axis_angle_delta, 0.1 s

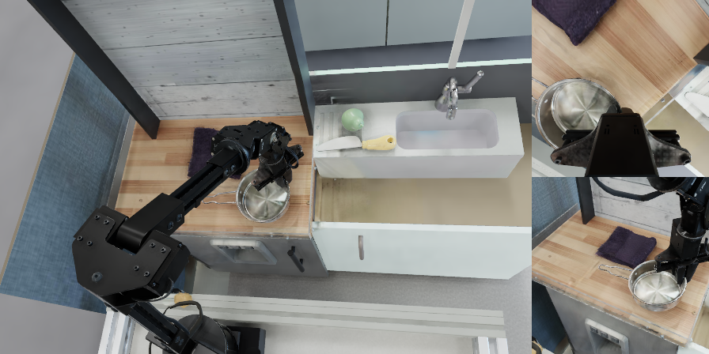R 282 -105 35, 1 -1 -100, 67 -74 1, 5. Camera -4 -249 703, 39 23 -89, 9 -97 -22

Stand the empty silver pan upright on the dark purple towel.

position: 2.5 2.9 -0.2; rotation: 0.53 0.20 -0.82 1.2; gripper: 0.0
